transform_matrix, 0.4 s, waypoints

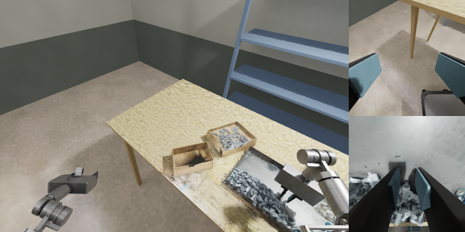R 372 -508 31, -5 6 -100, -73 -68 0, 22. L 472 409 51, 73 3 -68, -1 -100 -5, 82. Base. Camera 72 -4 795, 74 -1 -67, -1 -100 0
right matrix: 0.683 -0.729 -0.054 0.372 -0.726 -0.685 0.064 -0.508 -0.084 -0.005 -0.996 0.031; gripper: 0.022
left matrix: 0.685 -0.010 0.729 0.472 -0.042 -0.999 0.025 0.409 0.728 -0.048 -0.684 0.051; gripper: 0.082
base: 0.000 0.000 0.000

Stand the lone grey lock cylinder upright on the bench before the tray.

right matrix: 0.680 -0.731 -0.063 0.368 -0.729 -0.683 0.057 -0.506 -0.085 0.008 -0.996 0.019; gripper: 0.023
left matrix: 0.684 -0.010 0.729 0.472 -0.043 -0.999 0.026 0.410 0.728 -0.049 -0.684 0.051
base: 0.000 0.000 -0.001
